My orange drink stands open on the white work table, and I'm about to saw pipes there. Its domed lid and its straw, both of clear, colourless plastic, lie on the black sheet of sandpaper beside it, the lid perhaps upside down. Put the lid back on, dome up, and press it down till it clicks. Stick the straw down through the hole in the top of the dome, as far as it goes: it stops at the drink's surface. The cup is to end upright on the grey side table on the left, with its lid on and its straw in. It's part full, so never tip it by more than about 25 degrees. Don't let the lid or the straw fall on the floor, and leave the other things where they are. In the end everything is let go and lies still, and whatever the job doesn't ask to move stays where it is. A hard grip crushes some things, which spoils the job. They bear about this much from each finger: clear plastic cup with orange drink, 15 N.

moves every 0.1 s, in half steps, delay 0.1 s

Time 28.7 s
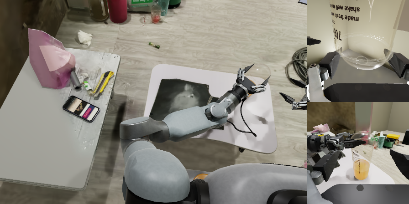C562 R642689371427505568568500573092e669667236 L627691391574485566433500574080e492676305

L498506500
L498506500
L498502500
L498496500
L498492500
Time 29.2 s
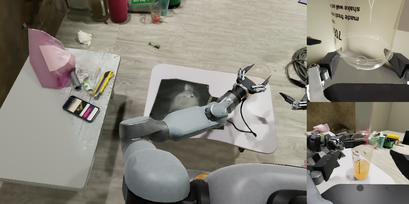C562 R642689371427505568568500573092e669667236 L627691391574486566434500575080e492675305

L498490500
L498490500
L500490500
L500490500
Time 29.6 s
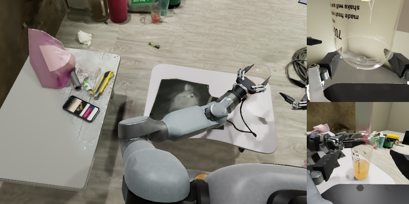C562 R642689371427505568568500573092e669667236 L627691390574487566434499575080e491675305

L500490502
L500490502
L500492502
L500494502
L500496502
hold
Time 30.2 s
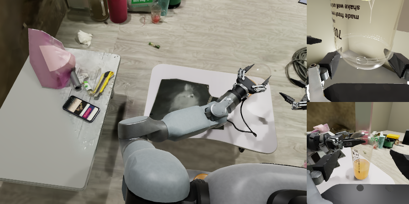C562 R642689371427505568568500573092e669667236 L627690390574487566434500575080e491675305

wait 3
L500506500500500498514
L500512500500500498512
L500516500500500502509
L500520498
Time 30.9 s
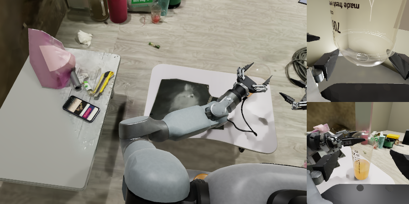C562 R642689371427505568568500573092e669667236 L627689391574484566434500575090e492675305

L500518496
L500516496
L500514496
L500514496
L498512498
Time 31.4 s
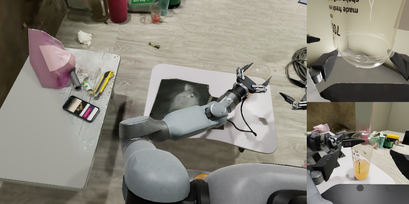C562 R642689371427505568568500573092e669667236 L627690391574485566434500575092e492675305

L500510498
L500506498
hold
hold
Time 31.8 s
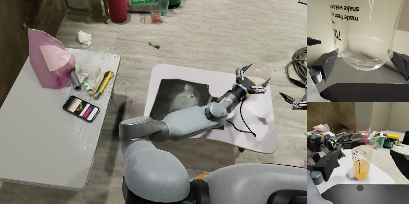C562 R642689371427505568568500573092e669667236 L627691391574486566434500575092e491675305

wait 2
L485488487
L470474472
L457472459494498504500
L453474451488498507500
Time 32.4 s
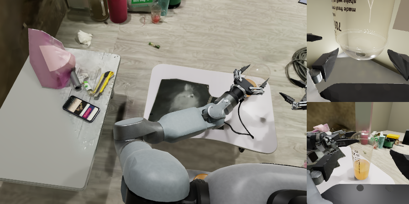C562 R642689371427505568568500573092e669667236 L623690389574486566433499574092e487675304

L459472451488498505500
L460482461481496511495
L458494467473496516495
L461496479473494518494
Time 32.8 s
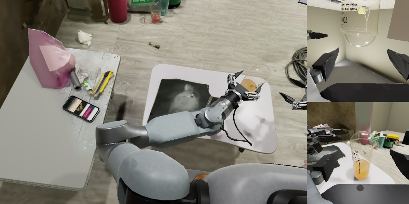C562 R642689371427505568568500573092e669667236 L612689380572505569430503572090e474673300

L471502490473494518494
L474506492471494518494
L470504500473494520494
L472504500473494520494
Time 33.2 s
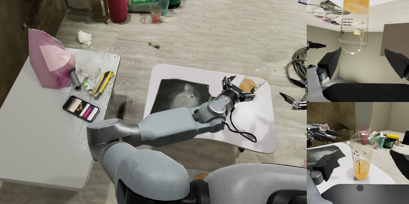C562 R642689371427505568568500573092e669667236 L605694377565532569426507567082e469670301

L470506502473492520494
L474506500473492518494
L474506500473494518494
L472508502473494520494e519476543
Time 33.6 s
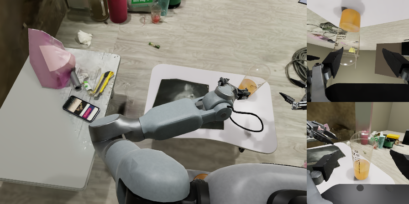C562 R642689371427505568568500573092e669667236 L598699376555557562422509561074e472669304

L472508504473492520494e520466555
L470512506474492522494
L470516504472492522494
L470516506473492520494e527460554
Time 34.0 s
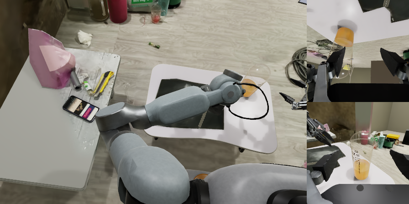C562 R642689371427505568568500573092e669667236 L592703374541577549417508555067e477665313

L469514508473492520494e518442563
L461516511472492524494
L465520508472492524494
L468522506472492522494e526436556
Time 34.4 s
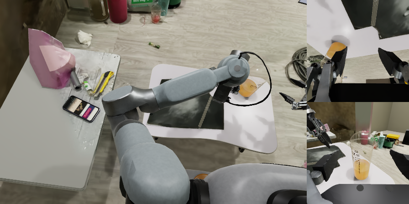C562 R642689371427505568568500573092e669667236 L585707373525591532413507549059e483657323

L468524506470492522494e524424558
L473526514481492519494
L487532511489494513494
L496532500489498509494e515466521
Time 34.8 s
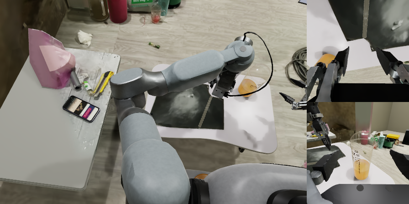C562 R642689371427505568568500573092e669667236 L580712374511598516411503545052e488646331

L498524504492498505494e508454527
L493514512498498506494
L496514506496498504494
L500514500496498504494e509466517
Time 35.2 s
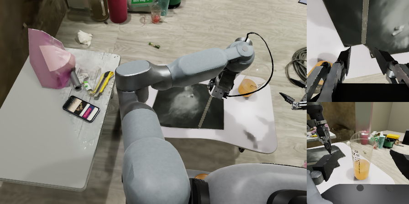C562 R642689371427505568568500573092e669667236 L580718373507599511410501544044e491641335

L498514504496498504494e507456520
L495510508498498504494
L496508506498498504495
Le505476510
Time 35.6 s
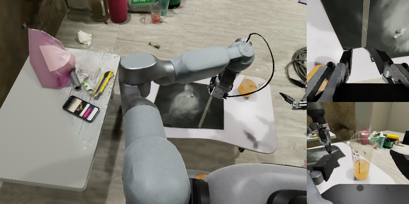C562 R642689371427505568568500573092e669667236 L580720373505600508410501543038e492637337

Le501476510
L497494508
L500496504
L500498504
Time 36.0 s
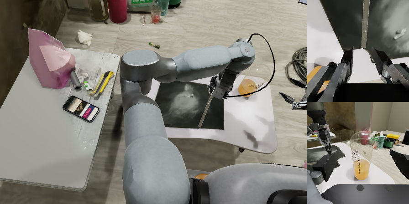C562 R642689371427505568568500573092e669667236 L580721373504600507410500543035e493634338

hold
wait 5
L500506500500500500495
L498512500500500500495
L498512502e499472510
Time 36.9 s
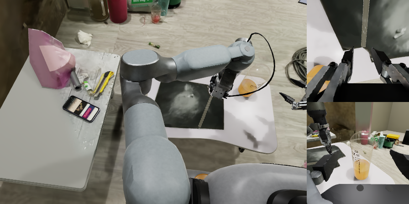C562 R642689371427505568568500573092e669667236 L580721374504600508410500543032e493633338

L496516498e501462512
L492512505
L496512504
L498514502e505474508
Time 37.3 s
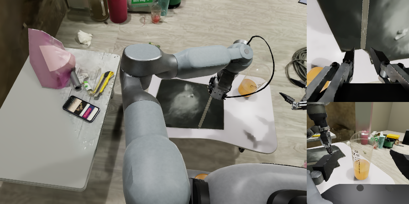C562 R642689371427505568568500573092e669667236 L579724374504600507409500543030e493629340

L498518498e507470511
L494512504
L496512504
L500514502
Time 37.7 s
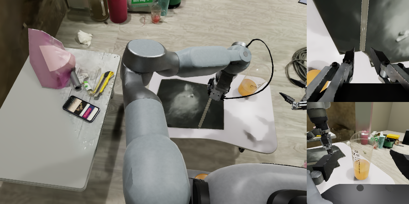C562 R642689371427505568568500573092e669667236 L579726374504600507409500542030e494625341

L500514498e506486504
L500516496e508482507
L498512502
L498510502
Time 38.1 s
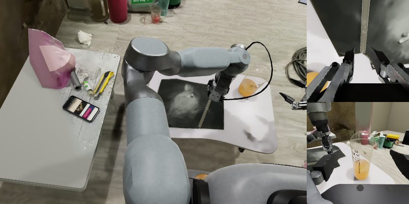C562 R642689371427505568568500573092e669667236 L579729374504600507410501543030e496624341

L500514500
L500518498e508492503
L500518496e510488505
L498510500
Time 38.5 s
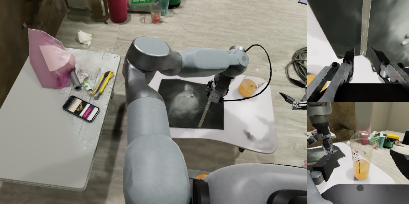C562 R642689371427505568568500573092e669667236 L579731374504600507409501542030e497624341

L500508502
L500510500
L500512498
L500514496e508492503
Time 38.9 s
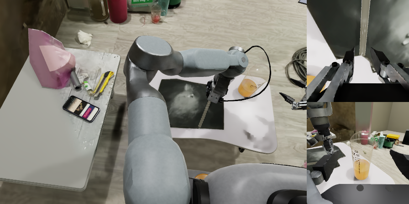C562 R642689371427505568568500573092e669667236 L579733375504600508409500542030e497623342

L500514496e508488503
L500500500
L500500500
hold
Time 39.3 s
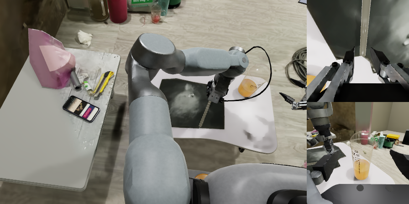C562 R642689371427505568568500573092e669667236 L580733375504600508409501542030e499621342

hold
L498502498
L498500498
L498500498500500500494
L498500498500500498494
L500500498500500498487
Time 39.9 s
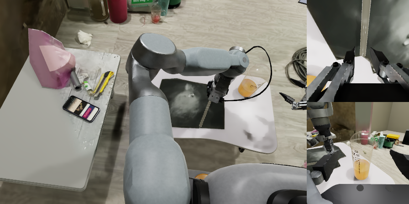C562 R642689371427505568568500573092e669667236 L580733375504600507410501543027e499621342

L500498500500500500487
L502498500500500500487
L502500500500500500490
L500500500500500500492
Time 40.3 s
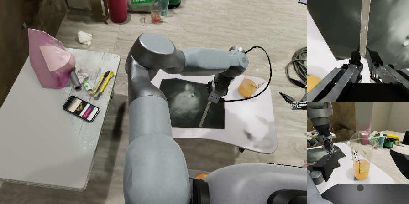C562 R642689371427505568568500573092e669667236 L579733375504600507410501543012e499621342

L500500500500500500494
L500500500500500500495
L500500500500500500495
L500500500500500500504
hold
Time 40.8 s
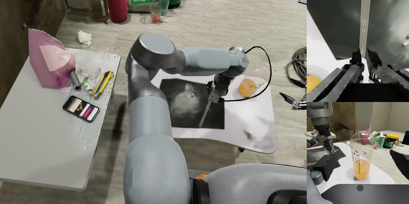C562 R642689371427505568568500573092e669667236 L579733375504600507410501543010e499621342

hold
hold
L502454502511502493500
L504408502521504487500
L518392503527506482500
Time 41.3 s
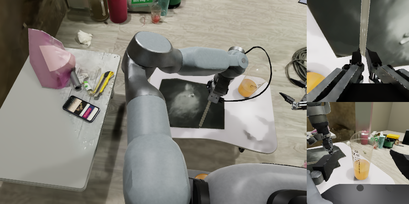C562 R642689371427505568568500573092e669667236 L579728376507599513409501542010e495619342

L532406498530510478500
L533418492530510478500
L530418496530508478500
L534414496530510478500
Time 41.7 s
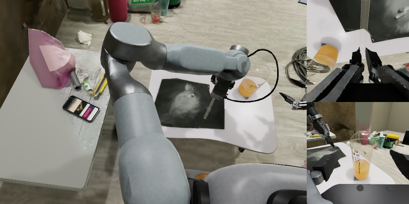C562 R642689371427505568568500573092e669667236 L583711378520593531411503546010e484612341

L532416498530508478500
L532416498530508478500
L530416498529508480500e467506488
L530416500531508480500e471510488
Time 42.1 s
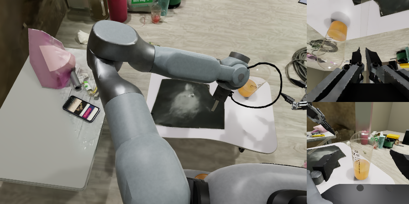C562 R642689371427505568568500573092e669667236 L590691380537577552415506552010e475609339

L530420498530508478500
L528424496530508478500
L528422500530506478500
L528426498527506480500
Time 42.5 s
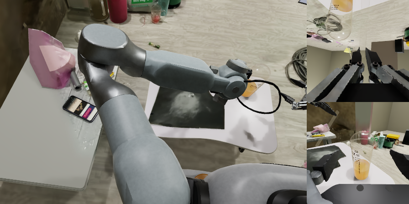C562 R642689371427505568568500573092e669667236 L596673382551555566419506558010e470610337

L526424500529506480500
L526424500529508480500e490518493
L526428500529508480500e492522493
L526426504529506480500
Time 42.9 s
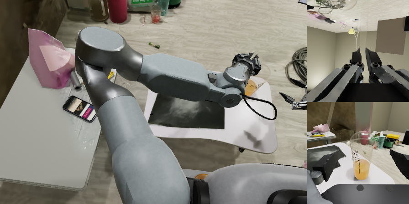C562 R642689371427505568568500573092e669667236 L602656383561530573422504563010e469612336

L528426504527506480500
L544448509525506482500
L555472516521504485500
L547492513513502491500
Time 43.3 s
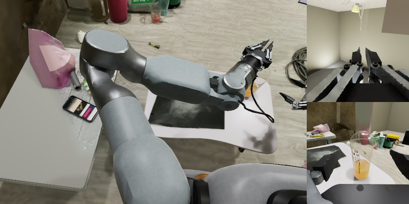C562 R642689371427505568568500573092e669667236 L610641384567506574426502567010e472615337

L537500514508500495500e536530508
L535504514508500495500e534532506
L533504512506500496500
L525502512504500496500
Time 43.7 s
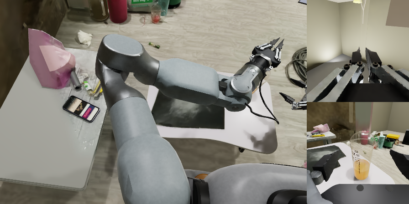C562 R642689371427505568568500573092e669667236 L618640386568497573427501568011e480620339

L519500509504500496500
L516504507
L516502505502500498500
L516502505504500498500
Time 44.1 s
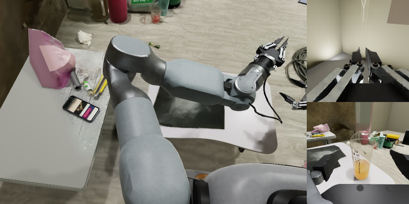C562 R642689371427505568568500573092e669667236 L622640388568494573427500568011e484621340

L514502505
L514504505502500498500
L508504503
L504504500
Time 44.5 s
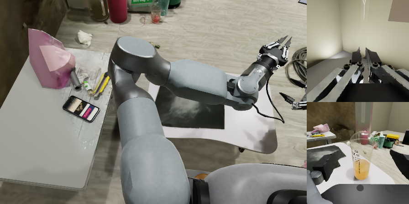C562 R642689371427505568568500573092e669667236 L625640389568491573427500568011e487623340

L500502500
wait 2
L498510500
L498520502
L498526502
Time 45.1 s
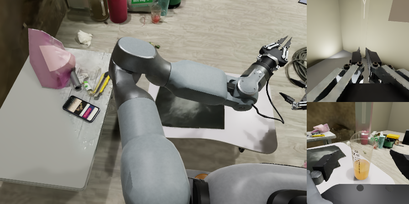C562 R642689371427505568568500573092e669667236 L625641389568491573427500568011e487623340

L498524502
L500524500
L500528500e497528492
L500536500e497536488
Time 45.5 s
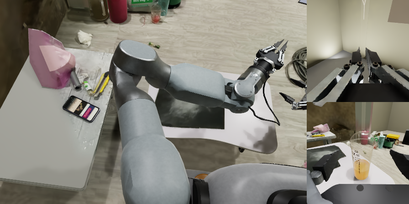C562 R642689371427505568568500573092e669667236 L625646389568491573427500568011e487626339

L498542502
L498550504
L502562502
L502572500e503556478
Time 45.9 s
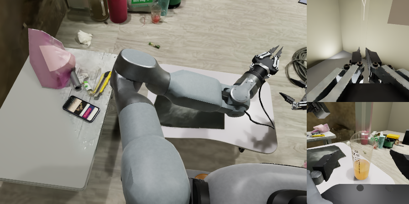C562 R642689371427505568568500573092e669667236 L625655389568491573427500568011e488633337

L500572502e500564474
L498568506
L498554506
L500542504
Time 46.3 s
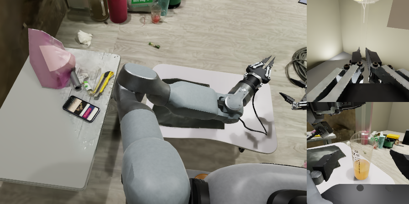C562 R642689371427505568568500573092e669667236 L625667389568491573427500568011e489642334

L500528502e495536480
L500520502e494538476
L498522504
L496524506
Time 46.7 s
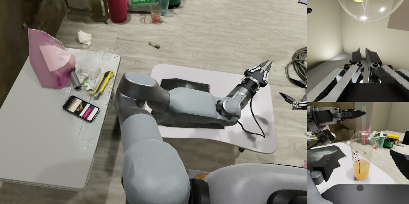C562 R642689371427505568568500573092e669667236 L625674389568491573427500569011e489649330

L500518502
L502516500e497526482
L502516498e495530478
L498518502
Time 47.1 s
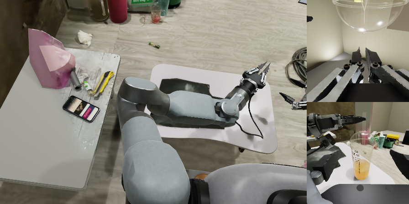C562 R642689371427505568568500573092e669667236 L626677389568491572427500569011e490652328

L498514504
L498506502
Le497510492
Le496508494
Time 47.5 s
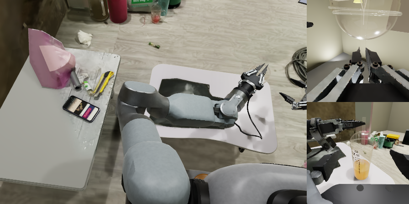C562 R642689371427505568568500573092e669667236 L625680390568491573427500568011e490654326

hold
hold
hold
L500500502500500500530
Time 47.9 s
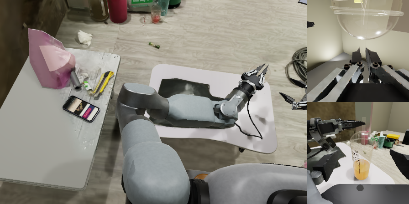C562 R642689371427505568568500573092e669667236 L625680389568491573427500568011e489656326

L500500502500500500530
L500498502500500500523
L500498502500500500507
hold
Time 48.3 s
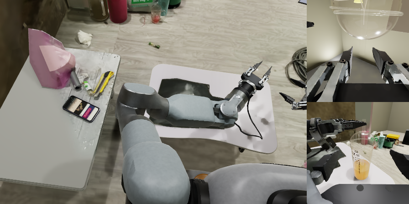C562 R642689371427505568568500573092e669667236 L625680389568491573427500568038e489655326

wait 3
L498500498
hold
L483498481
L470496464
L461502449490502495540e446518468
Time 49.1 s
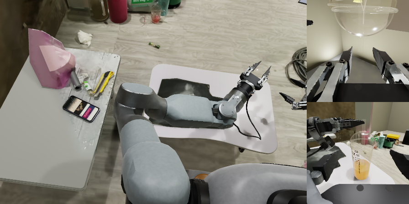C562 R642689371427505568568500573092e669667236 L622679388568491573427500568039e486656325

L460508439479504491540e440524460
L456508439471502486540
L458504441469502484524
L479500461451504457512
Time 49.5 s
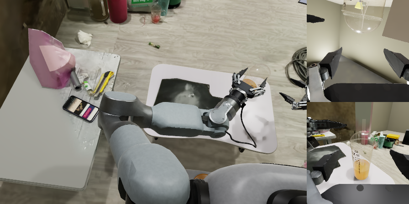C562 R642689371427505568568500573092e669667236 L614681380568497574427512568080e476658319

L495498482432502429500
L500494496429500423500e494576409
L498498498431500423500e499588390
L494502502427498421500
